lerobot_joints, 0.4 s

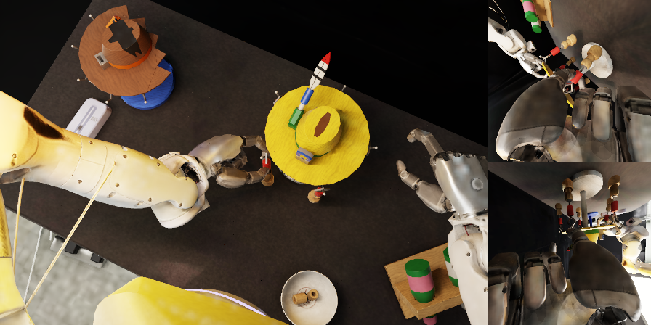R joints 73 -53 -5 78 -90 -28 16, 555 -149 182, 30 67 -68, -88 -8 -47, 38, tips -45 -70 196, -43 -119 200, -22 -78 100, -2 -81 93, 16 -87 81. L joints 99 -41 -53 108 -17 -51 6, 431 79 116, 20 -80 -56, 85 43 -32, 13, tips -40 84 187, -39 110 193, -20 79 100, 0 81 94, 18 85 83. Camera 246 37 955, 20 10 -98, 45 -90 0
{"right_j1.pos": 73.4, "right_j2.pos": -53.4, "right_j3.pos": -4.9, "right_j4.pos": 78.0, "right_j5.pos": -90.1, "right_j6.pos": -27.9, "right_j7.pos": 15.9, "right_grip.pos": 40, "right_thumb_x.pos": -45.3, "right_thumb_y.pos": -70.2, "right_thumb_z.pos": 196.4, "right_index_x.pos": -42.8, "right_index_y.pos": -119.0, "right_index_z.pos": 199.9, "right_middle_x.pos": -21.7, "right_middle_y.pos": -78.0, "right_middle_z.pos": 99.6, "right_ring_x.pos": -1.6, "right_ring_y.pos": -80.8, "right_ring_z.pos": 92.9, "right_little_x.pos": 16.2, "right_little_y.pos": -87.5, "right_little_z.pos": 81.2, "left_j1.pos": 99.2, "left_j2.pos": -41.1, "left_j3.pos": -52.7, "left_j4.pos": 108.3, "left_j5.pos": -16.9, "left_j6.pos": -51.4, "left_j7.pos": 5.7, "left_grip.pos": 14, "left_thumb_x.pos": -40.3, "left_thumb_y.pos": 83.7, "left_thumb_z.pos": 187.4, "left_index_x.pos": -39.0, "left_index_y.pos": 109.6, "left_index_z.pos": 192.8, "left_middle_x.pos": -19.6, "left_middle_y.pos": 78.7, "left_middle_z.pos": 100.3, "left_ring_x.pos": 0.0, "left_ring_y.pos": 80.6, "left_ring_z.pos": 93.7, "left_little_x.pos": 18.3, "left_little_y.pos": 85.1, "left_little_z.pos": 82.7}

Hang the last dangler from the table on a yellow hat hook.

{"right_j1.pos": 73.4, "right_j2.pos": -53.4, "right_j3.pos": -4.9, "right_j4.pos": 78.0, "right_j5.pos": -90.1, "right_j6.pos": -27.9, "right_j7.pos": 15.9, "right_grip.pos": 40, "right_thumb_x.pos": -45.6, "right_thumb_y.pos": -70.0, "right_thumb_z.pos": 196.5, "right_index_x.pos": -43.1, "right_index_y.pos": -119.6, "right_index_z.pos": 200.0, "right_middle_x.pos": -21.8, "right_middle_y.pos": -78.1, "right_middle_z.pos": 99.5, "right_ring_x.pos": -1.6, "right_ring_y.pos": -80.8, "right_ring_z.pos": 93.0, "right_little_x.pos": 16.2, "right_little_y.pos": -87.5, "right_little_z.pos": 81.2, "left_j1.pos": 99.2, "left_j2.pos": -41.1, "left_j3.pos": -52.7, "left_j4.pos": 108.2, "left_j5.pos": -17.1, "left_j6.pos": -51.0, "left_j7.pos": 5.7, "left_grip.pos": 40, "left_thumb_x.pos": -46.0, "left_thumb_y.pos": 72.5, "left_thumb_z.pos": 191.8, "left_index_x.pos": -43.6, "left_index_y.pos": 121.8, "left_index_z.pos": 197.3, "left_middle_x.pos": -19.6, "left_middle_y.pos": 78.7, "left_middle_z.pos": 100.3, "left_ring_x.pos": -0.1, "left_ring_y.pos": 80.6, "left_ring_z.pos": 93.7, "left_little_x.pos": 18.3, "left_little_y.pos": 85.1, "left_little_z.pos": 82.7}
